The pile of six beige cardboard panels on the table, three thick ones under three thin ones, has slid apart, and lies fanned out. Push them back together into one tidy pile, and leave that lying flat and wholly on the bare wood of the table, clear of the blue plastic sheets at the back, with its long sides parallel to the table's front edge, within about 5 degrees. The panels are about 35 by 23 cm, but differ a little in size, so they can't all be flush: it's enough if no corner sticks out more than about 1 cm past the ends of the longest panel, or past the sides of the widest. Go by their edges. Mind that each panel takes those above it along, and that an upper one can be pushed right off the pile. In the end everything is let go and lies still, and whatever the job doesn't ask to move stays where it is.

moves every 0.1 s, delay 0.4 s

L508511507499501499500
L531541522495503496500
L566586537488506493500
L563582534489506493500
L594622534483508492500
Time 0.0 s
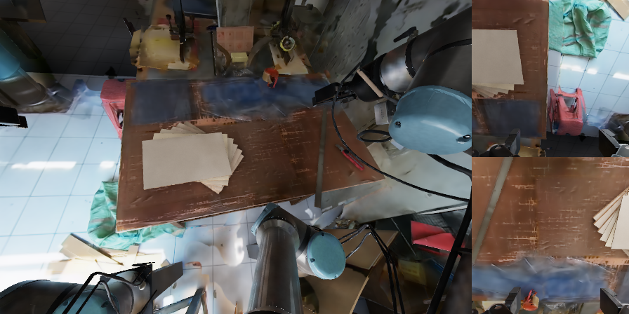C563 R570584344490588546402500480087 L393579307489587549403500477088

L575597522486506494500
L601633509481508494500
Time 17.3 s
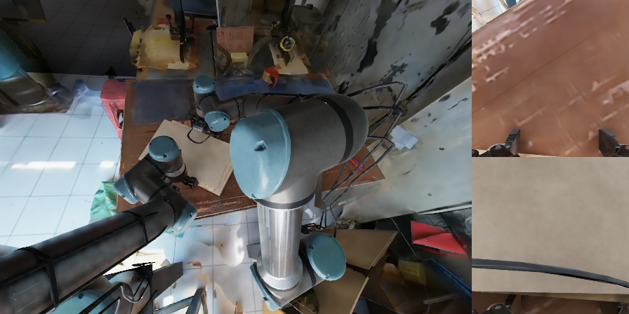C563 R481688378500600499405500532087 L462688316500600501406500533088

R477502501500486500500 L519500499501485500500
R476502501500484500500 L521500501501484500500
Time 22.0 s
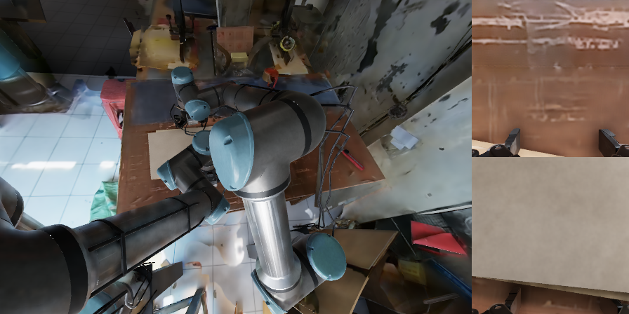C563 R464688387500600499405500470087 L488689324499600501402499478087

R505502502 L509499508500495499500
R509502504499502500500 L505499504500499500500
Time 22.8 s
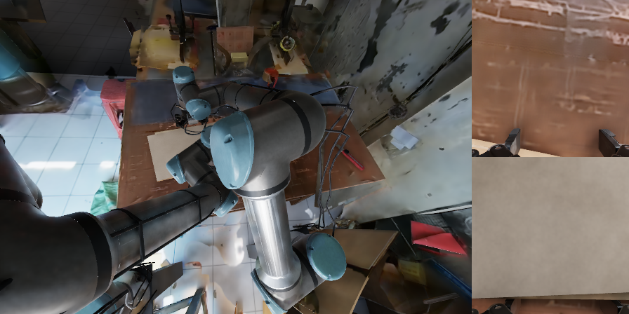C563 R466689388500600498404500473087 L493689328499600501405500467087

R522500505500506500500 L478500493500508500500
R523500505500506500500 L477500493500509500500
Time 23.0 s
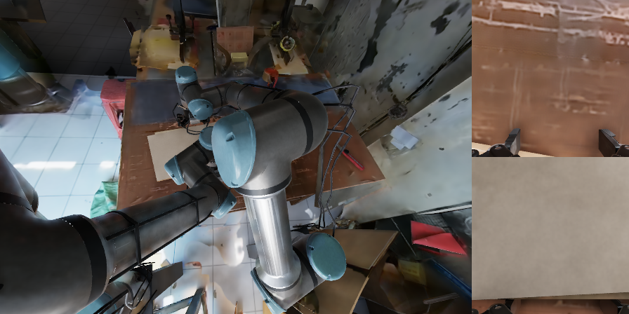C563 R467689389500600498404500474087 L492688327499600501405500470087

R520500504500505500500 L480500494500508500500
R521500503500505500500 L480500495500507500500
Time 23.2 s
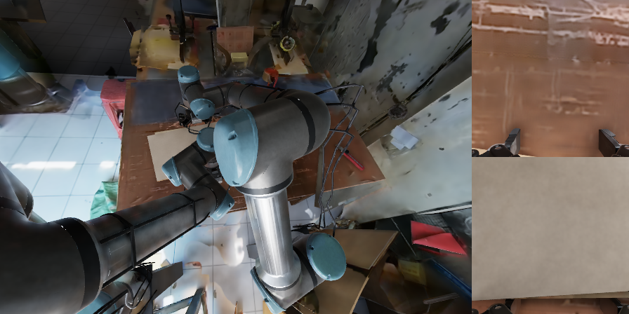C563 R470688389500600498403500475087 L490688326499600501404499474087

R521500503500505500500 L479500496500507500500
R522500503500506500500 L478500496500507500500
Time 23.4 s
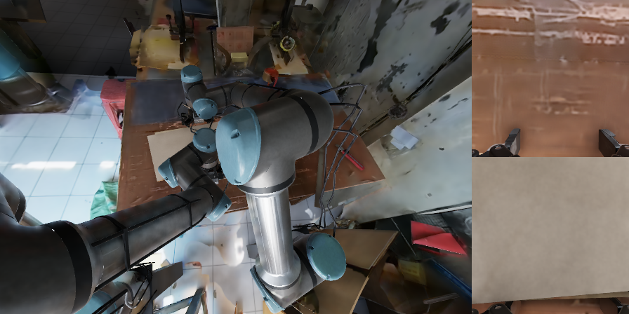C563 R473688390500600498402500478087 L487688325499600501403499477087

R522500503500506500500 L477499496500507500500
R523500503500507500500 L476499496501507500500
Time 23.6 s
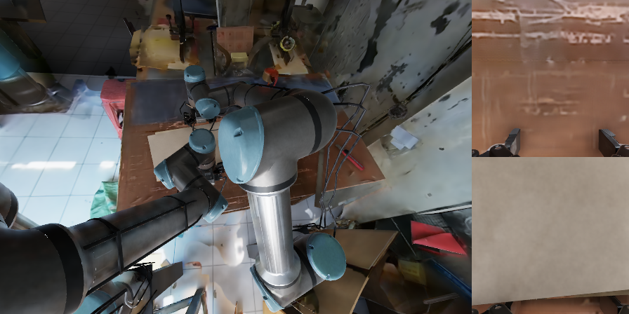C563 R475688391500600498402500480087 L484688324499600501402499480087

R523500503500507500500 L476499496501507500500
R523500503500507500500 L476500496501506500500
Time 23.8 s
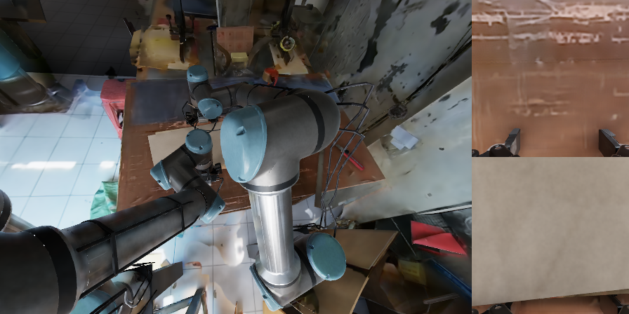C563 R477688391500600498402500481087 L483688324499600501402499482087

R520500503499506500500 L479500497500506500500
R520500503499506500500 L479500498500505500500
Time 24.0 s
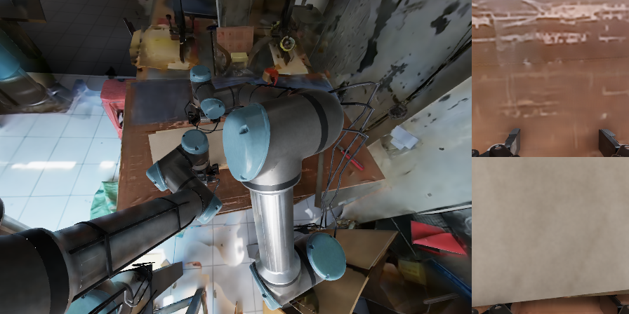C563 R480688391500600498401500484087 L479688323499600501401499486087

R520500503499506500500 L479500498500505500500
R521500502500506500500 L478500498500506499500
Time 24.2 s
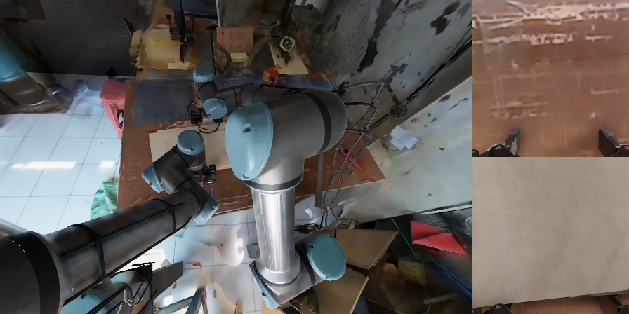C563 R482688392500600498401500487087 L477688323499600501401499488087

R521500502500506500500 L477500497500506499500
R520488509500508500500 L478487491500509500500
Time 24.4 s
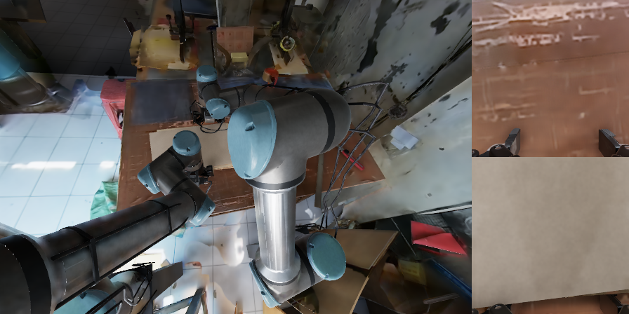C563 R485688392500600498401500489087 L474688322499600501401499490087

R520475515500511500500 L479474485500511500500
R525457520500518500500 L474456480500518500500
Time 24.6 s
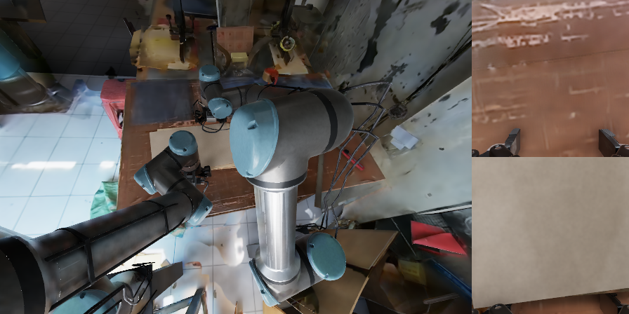C563 R487688393500600498400500492087 L472688322499600501400499492087

R531442524500524500500 L469442477500524500500
R541433515500529500500 L459434485500529500500
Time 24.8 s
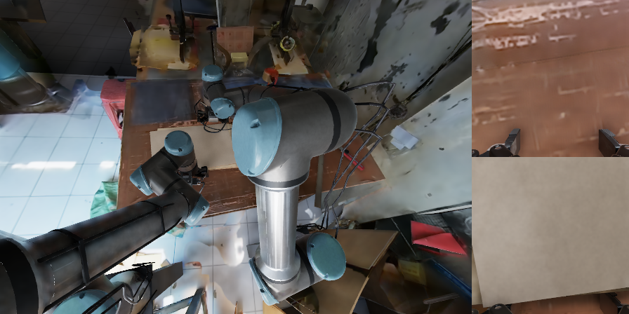C563 R490688393500600498400500495087 L468688321500600501400500495087

R548428506500532500500 L452430494500532500500
R539444500500525500500 L461446499500525500500
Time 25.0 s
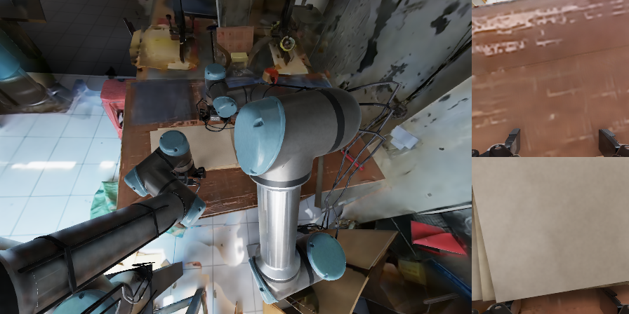C563 R493685395500600498400500500087 L466685319500600501400500500087

R528461498500517500500 L473461503501517499500
R516479497500510500500 L485476503501510499500
